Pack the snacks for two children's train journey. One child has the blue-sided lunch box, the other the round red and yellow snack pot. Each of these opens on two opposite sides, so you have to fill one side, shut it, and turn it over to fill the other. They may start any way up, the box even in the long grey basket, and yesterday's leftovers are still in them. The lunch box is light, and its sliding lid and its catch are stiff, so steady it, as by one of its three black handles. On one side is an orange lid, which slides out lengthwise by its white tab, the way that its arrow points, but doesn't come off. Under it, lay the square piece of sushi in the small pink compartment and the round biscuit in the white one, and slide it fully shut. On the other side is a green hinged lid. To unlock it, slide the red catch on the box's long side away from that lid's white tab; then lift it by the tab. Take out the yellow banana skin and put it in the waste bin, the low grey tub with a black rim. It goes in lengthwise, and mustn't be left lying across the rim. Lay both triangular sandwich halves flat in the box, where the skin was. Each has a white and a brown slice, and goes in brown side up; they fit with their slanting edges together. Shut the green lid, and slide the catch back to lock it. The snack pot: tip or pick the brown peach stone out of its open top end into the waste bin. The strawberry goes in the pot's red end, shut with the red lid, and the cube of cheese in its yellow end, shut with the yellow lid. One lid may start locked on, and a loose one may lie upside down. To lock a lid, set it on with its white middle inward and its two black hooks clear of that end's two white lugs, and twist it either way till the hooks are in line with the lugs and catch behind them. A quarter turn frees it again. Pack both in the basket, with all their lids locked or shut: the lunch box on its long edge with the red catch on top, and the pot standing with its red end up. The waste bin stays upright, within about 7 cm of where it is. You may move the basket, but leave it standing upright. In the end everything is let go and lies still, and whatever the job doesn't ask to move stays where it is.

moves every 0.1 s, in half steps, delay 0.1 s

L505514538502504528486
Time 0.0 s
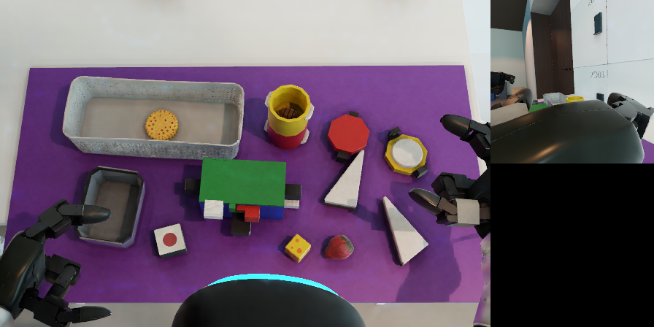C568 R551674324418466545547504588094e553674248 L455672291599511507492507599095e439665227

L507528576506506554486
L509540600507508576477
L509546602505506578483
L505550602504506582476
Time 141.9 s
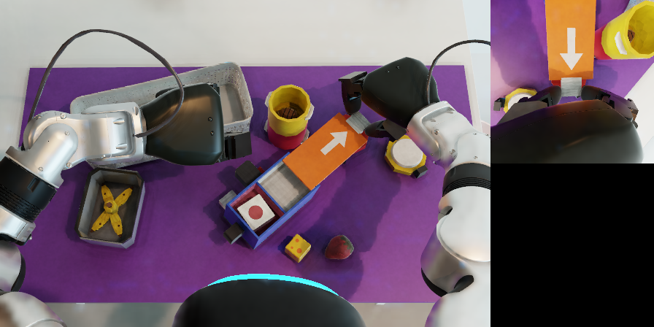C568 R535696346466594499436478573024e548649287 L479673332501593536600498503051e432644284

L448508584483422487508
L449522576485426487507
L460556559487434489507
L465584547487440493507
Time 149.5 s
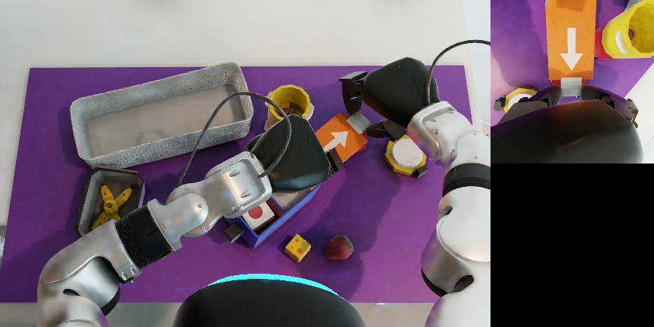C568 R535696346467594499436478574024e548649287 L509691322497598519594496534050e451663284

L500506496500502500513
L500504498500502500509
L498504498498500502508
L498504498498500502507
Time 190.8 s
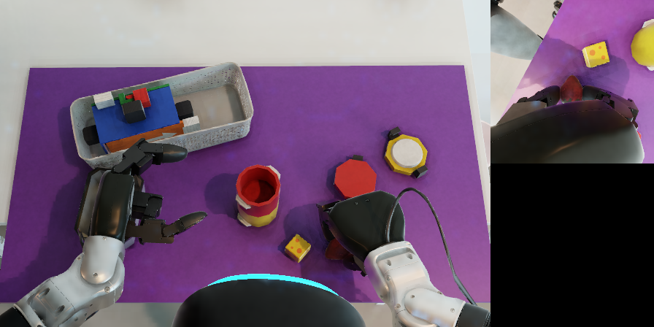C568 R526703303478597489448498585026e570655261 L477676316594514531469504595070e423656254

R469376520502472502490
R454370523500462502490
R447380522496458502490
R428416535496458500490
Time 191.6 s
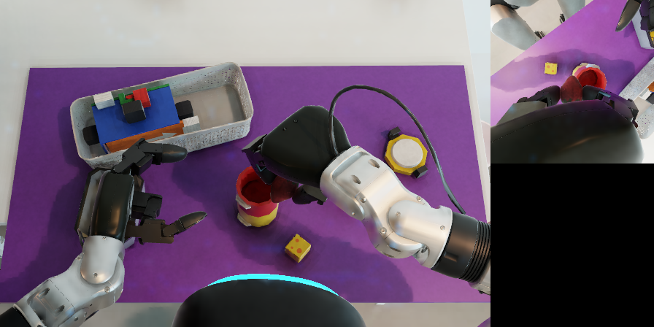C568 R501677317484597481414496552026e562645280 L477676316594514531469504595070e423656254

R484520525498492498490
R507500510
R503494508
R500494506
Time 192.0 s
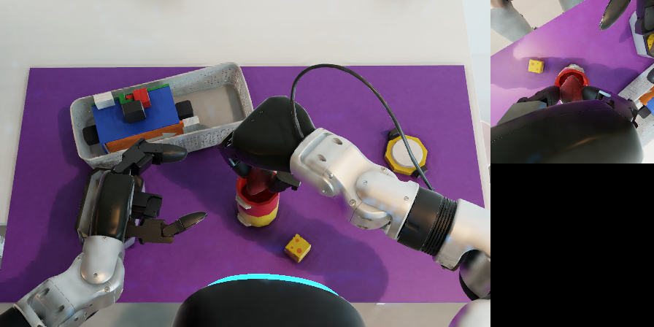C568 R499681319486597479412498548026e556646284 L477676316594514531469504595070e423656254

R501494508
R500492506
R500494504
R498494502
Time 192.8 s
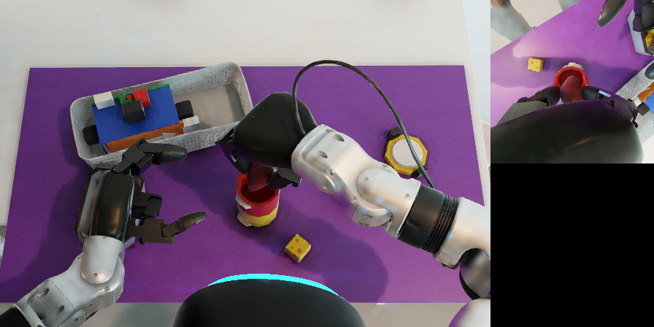C568 R499680320486597480413497549026e556646284 L477676316594514531469504595070e423656254

hold
R500514500
R500528500
R500530498
R502526498
R502514498
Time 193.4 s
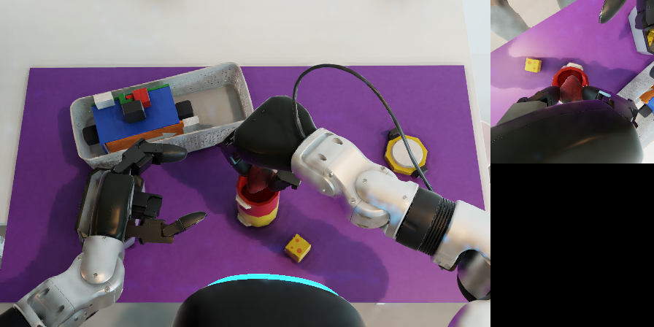C568 R499683321485597480413496549026e556647284 L477676316594514531469504595070e423656254

R500510498
R500508496498500498524
R500508498498500498524
R502506496498500498520
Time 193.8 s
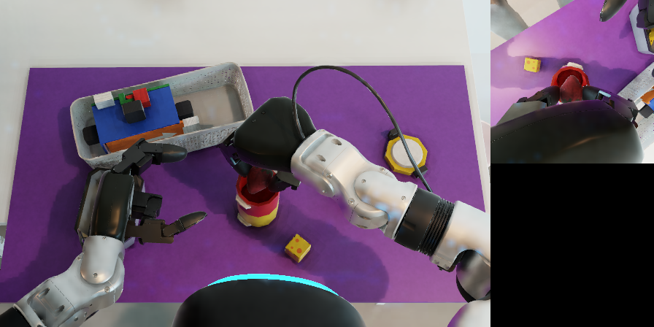C568 R499683321485597480413497549029e556647284 L477676316594514531469504595070e423656254

R502506496498500498513
R502504496500500500509
R500504498500500500507
R500502500500500500506
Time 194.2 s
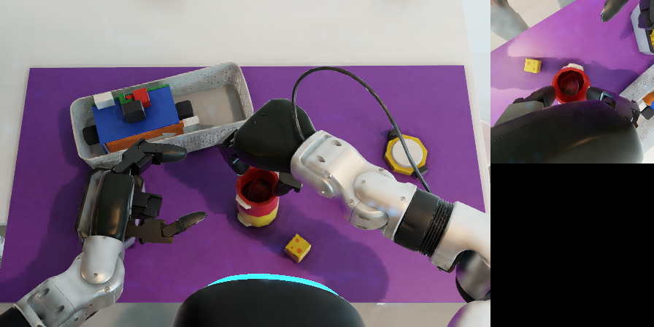C568 R499684320485597479413497549039e556648284 L477676316594514531469504595070e423656254

R500500502500500500505
R500500502500500500505
hold
hold
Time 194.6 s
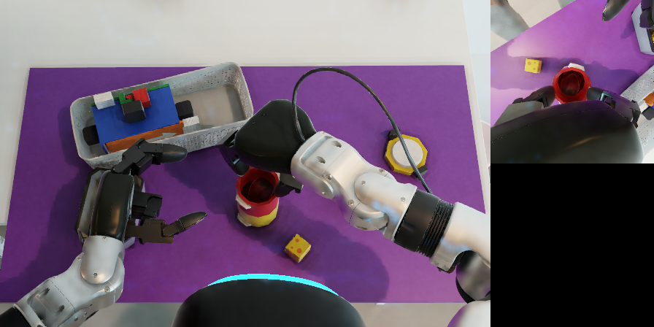C568 R499684320485597479413497549040e556647284 L477676316594514531469504595070e423656254

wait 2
R502470506
R509442511
R547444515506492500511
R581462514510484497511
R611488514516476495519
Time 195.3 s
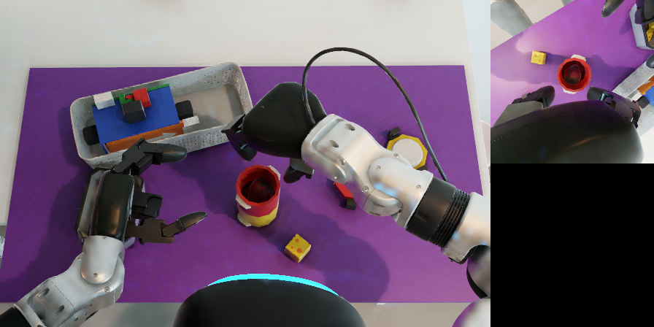C568 R507677323489598483411498546044e560643283 L477676316594514531469504595070e423656254

R615502514518470497517
R601542511520468497523
R585572510522468494519
R571608507519468491524
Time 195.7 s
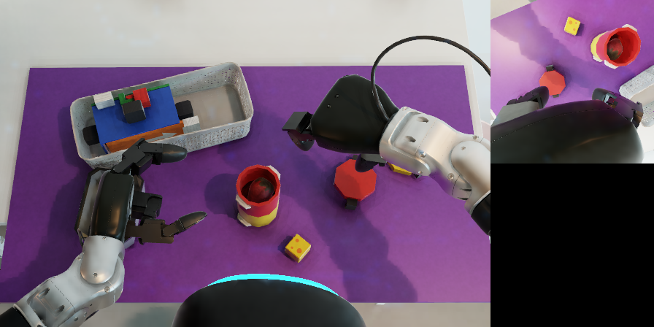C568 R524682326492599494405494529060e566641278 L477676316594514531469504595070e423656254

R567626505519468489519
R546588501511480491515
R532544496504492494510
R516510497500500498508
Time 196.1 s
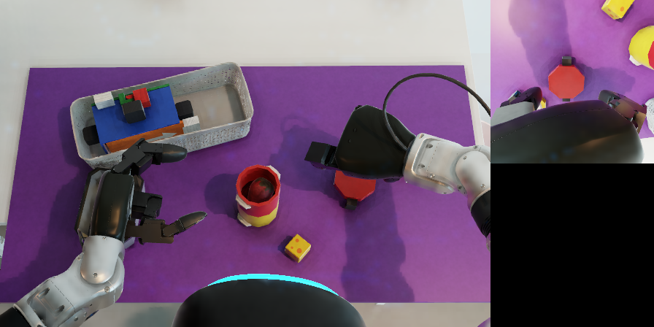C568 R531697327497600502401496515074e564645279 L477676316594514531469504595070e423656254

R508506497498502498506
R506504498498502500505
R506504498498502500505
R504502498498502500505
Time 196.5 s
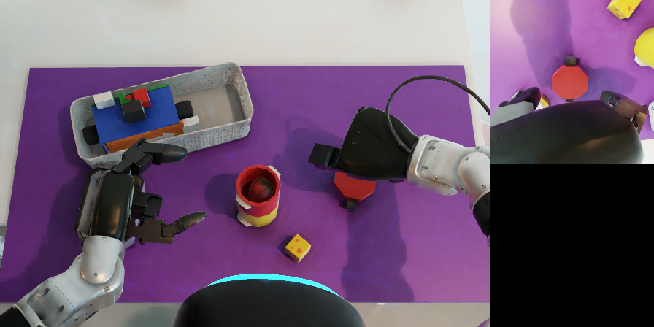C568 R532697327497600502401497515075e564645279 L477676316594514531469504595070e423656254

hold
hold
hold
R500530500 L528518502500500500508
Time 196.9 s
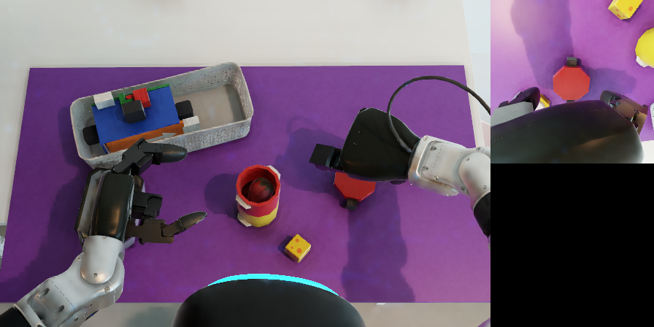C568 R532697327497600501401497516076e563646279 L477676316594514531469504595070e425658254

R500560500 L556538504502500500508
R504558502 L576556501500502502512
R510538503 L576566499498502506511
R508514501 L550548497498502506509
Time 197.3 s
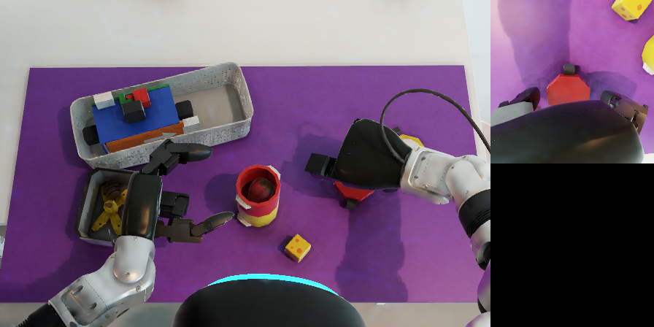C568 R532705327496600501401496516076e560649280 L488682317594511531468503595076e430665257

R502508500 L524528494500502506507
R502504500502498498460 L506512494500502504506
R502502502502498498460 L508504493500502500505
R500502500500498498460 L508502493
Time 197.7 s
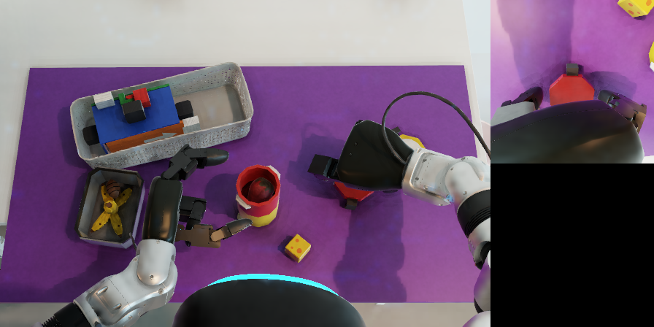C568 R532706327496600501401496516063e560650280 L490685317594514531468502595078e434668258

R500502500500500498460 L508500493
R500502500500498498460 L504500496
R500502500500498498460 L504500498
hold
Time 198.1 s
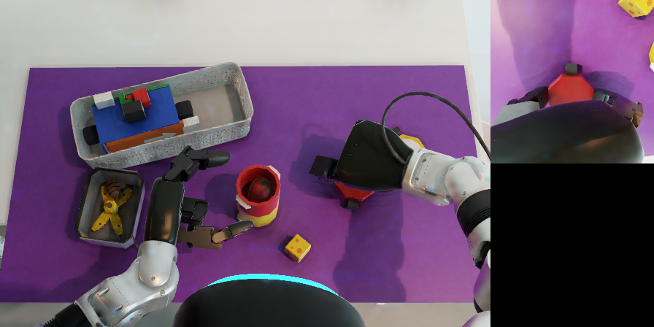C568 R532706327497600501401497515055e560650280 L491685317594513531468502595078e434668258

hold
R500478498
R500456498
R484420495504494504490
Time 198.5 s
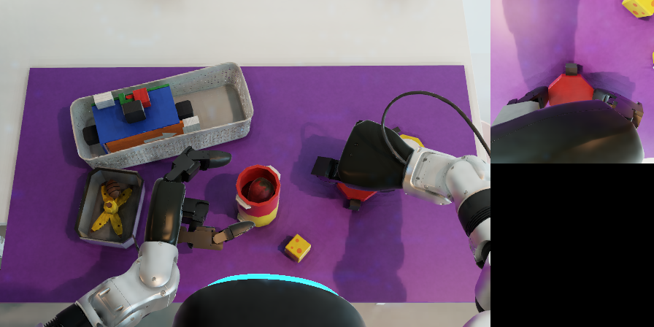C568 R534705326500600500401500515055e561648279 L491685317594513531469503595078e434668258

R462392497511486507490
R449380491515480507490
R441380488515478507490
R424404479514478505490
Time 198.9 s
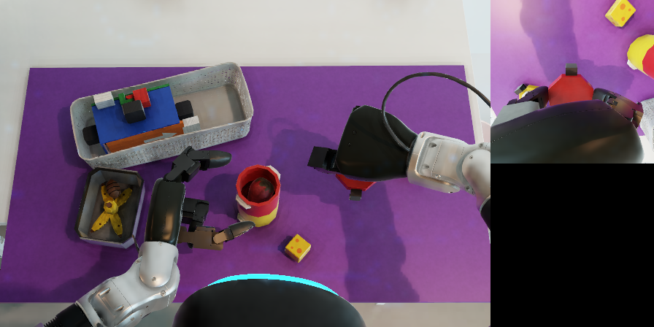C568 R528687325499600506400499506055e566642277 L491685317594513531469503595078e434668258

R408428472514476505490
R389458468516478505490
R381474466516478505490
R418482480512486505490
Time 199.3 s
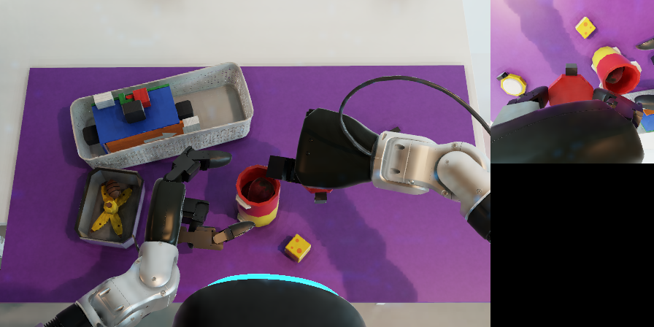C568 R511680319497599513400498491055e566640278 L491685317594513531469503595078e434668258

R463486493508494503490
R496490504
R496492502
R498492504
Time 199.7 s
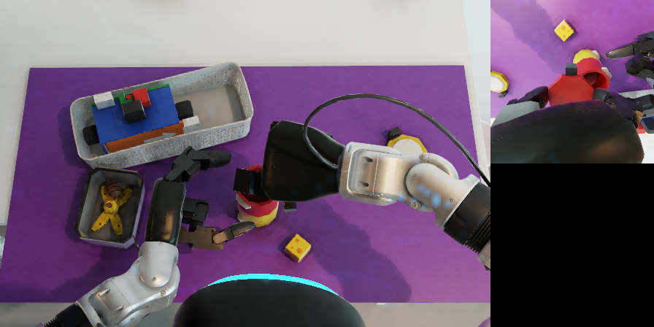C568 R507679318496599515401498489055e564641280 L491685317594513531469503595078e434668258

R498492502
R498492502
R498494502
R500496502
hold
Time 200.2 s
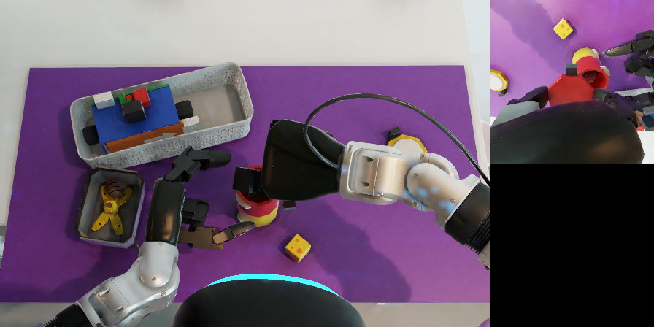C568 R506678318495599516401497488055e564641279 L491685317594513531469503595078e435668258

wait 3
L514518505
L531538510
L537550511
L533552510
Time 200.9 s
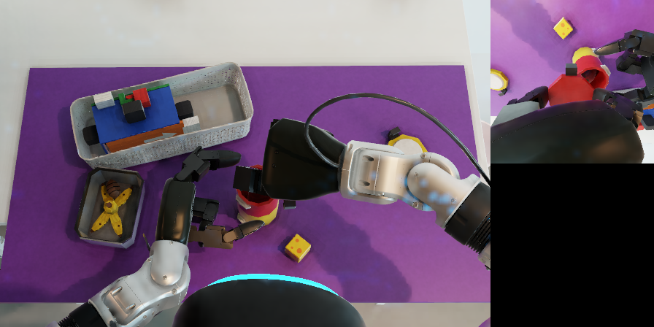C568 R507678318495598517401497489055e564641279 L496689318594512531469503595078e438671259

L523538506
L512526503
L504514502
L502506500
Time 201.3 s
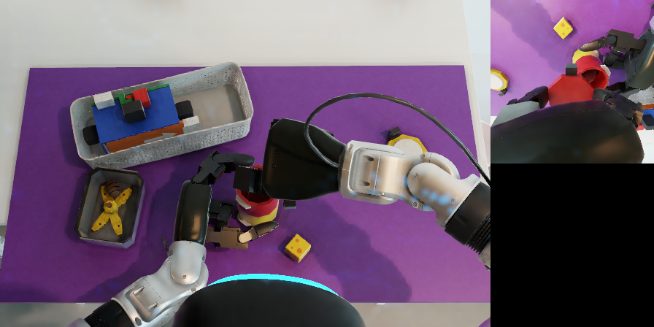C568 R507678318495598517401497489055e564641279 L499695319594513531468503595078e443673260

L502502500500502500460
L502500498500502500460
L502502498500500500460
L500502498500500500460
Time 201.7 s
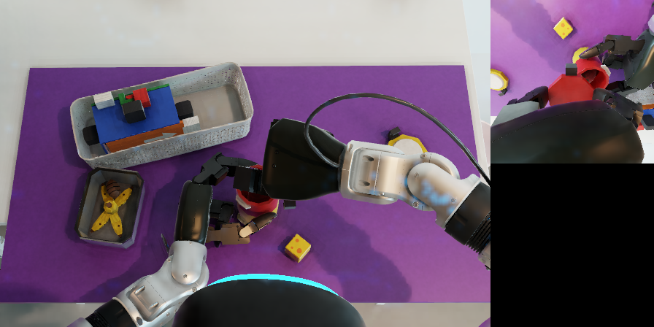C568 R507678318495598517401497489055e564641279 L499695319594513531469503595056e443673260

L500502500500500500460
L500502500500500502460
L500502500500500502460
hold
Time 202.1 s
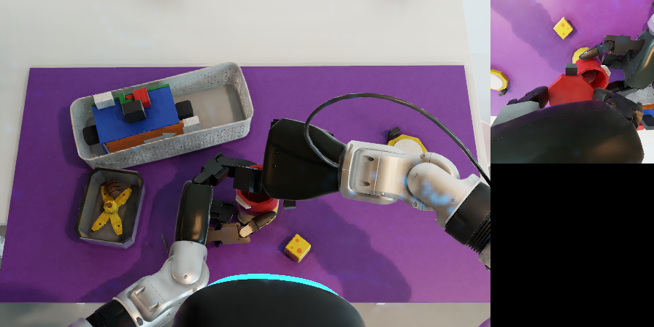C568 R507678318495599517401497489055e564641279 L499695319594513531469502595054e443673260

hold
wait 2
R473500492504492502490
R447500484506484502490
R453510487506486502490
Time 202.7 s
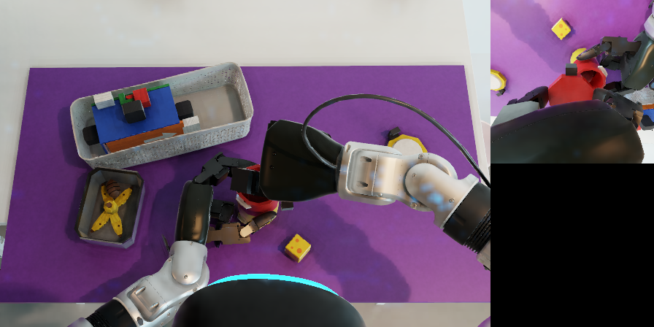C568 R502678317492598517401495484055e563642280 L499695319594513531469502595054e443673260

R477524494504492498490
R496530500
R498532502
R500522502
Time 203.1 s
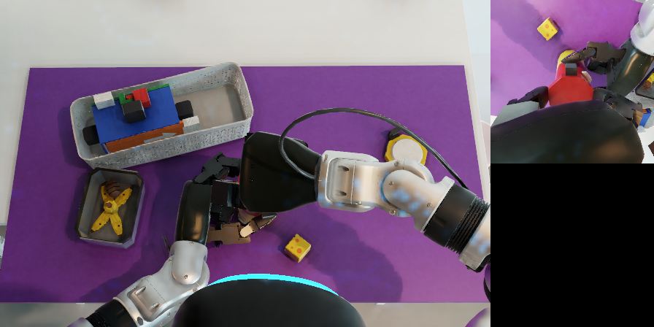C568 R499681316492598519402496481055e561644282 L499695319594513531469502595054e443673260

R500514500
R498508504
R499506508
R497506512
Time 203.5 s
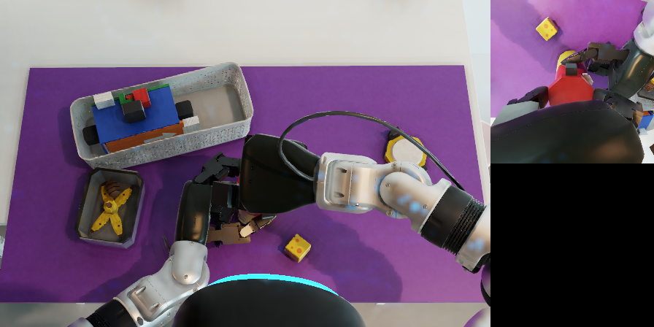C568 R499682317492598519402496481055e560645282 L499695319594513531469502595054e443673260

R497504512
R497508508488498497490
R499510508477498494490
R498512506468500494490
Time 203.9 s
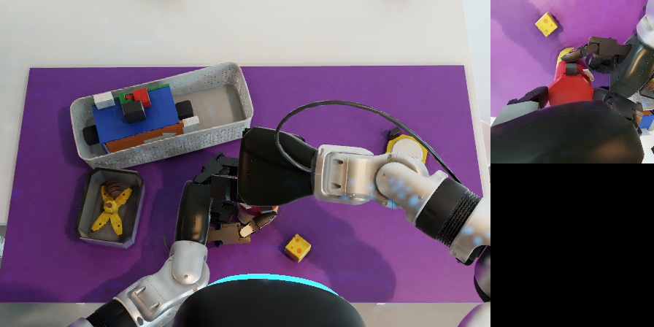C568 R499683318493599513402496480055e558644284 L499695319594513531469502595054e443673260

R500512506465502492490
R502514502476502496490
R502516496488502497490
R500512496
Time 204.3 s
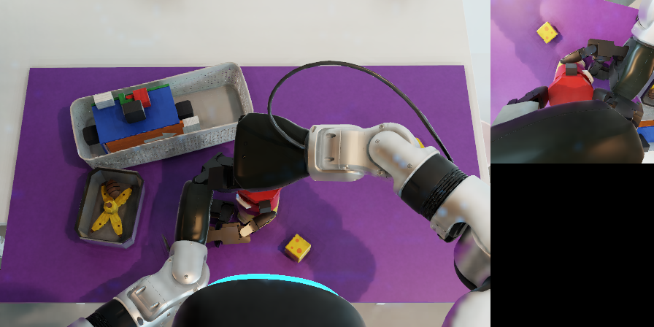C568 R499684319496600499402496481055e554643287 L499695319594513531469502595054e443673260

R492508495
R488506495
R486506495
R490506495
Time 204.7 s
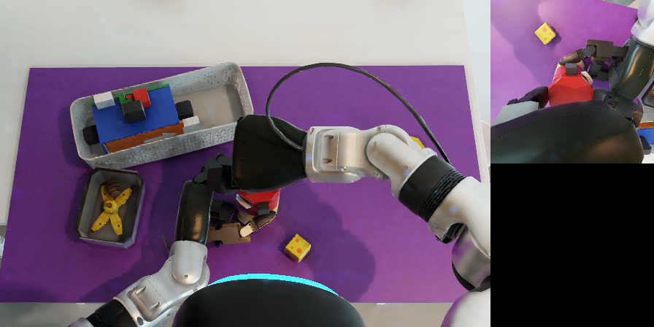C568 R497685319496600499402496482055e553643287 L499695319594513531469502595054e443673260

R494504496
R498506496
R502508496
R504510498
R506512498
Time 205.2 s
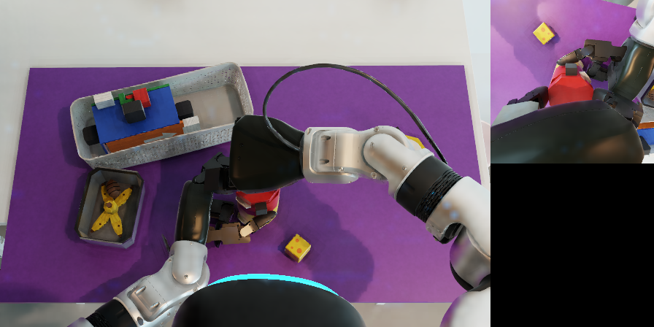C568 R497685319496600499402496482055e553643287 L499695319594513531469502595054e443673260

R506512498
R504510498
R502514498
R502520498
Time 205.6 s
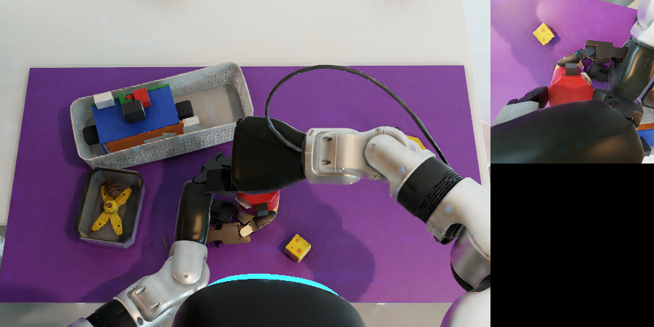C568 R498686319495600499402495482055e553644287 L499695319594513531469502595054e443673260

R504518500
R504518498
R502516496498520496490
R502514496498540494490
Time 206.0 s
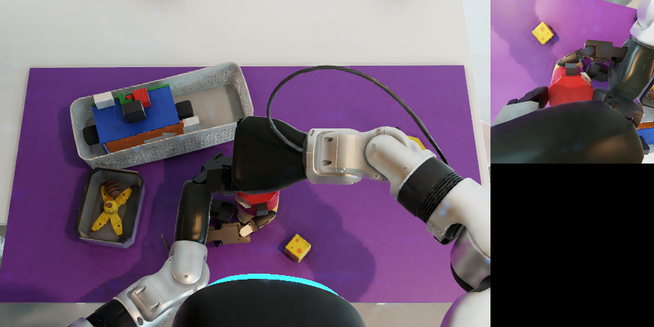C568 R498686319494600500402494483055e554645286 L499695319594513531468502595054e443673260

R502512498498558494490
R502514498496560496490
R504512498498562496490
R506512498498562496490
